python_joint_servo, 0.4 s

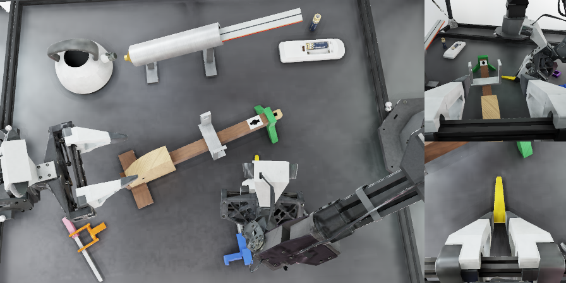R joints 24 32 13 -34 73 140, -47 -105 13, 64 -6 -77, -10 -100 -1, 14. L joints -27 -13 70 132 59 -157, -22 126 189, 22 -97 -13, -97 -23 1, 62. Camera -164 -5 782, 26 -2 -97, -7 -100 0
right.servo_j([0.428, 0.564, 0.227, -0.600, 1.269, 2.440])
right.gripper.move(0.014)
left.servo_j([-0.470, -0.222, 1.224, 2.305, 1.029, -2.740])
left.gripper.move(0.062)

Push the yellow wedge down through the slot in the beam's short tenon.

right.servo_j([0.432, 0.485, 0.204, -0.584, 1.329, 2.401])
right.gripper.move(0.000)
left.gripper.move(0.063)
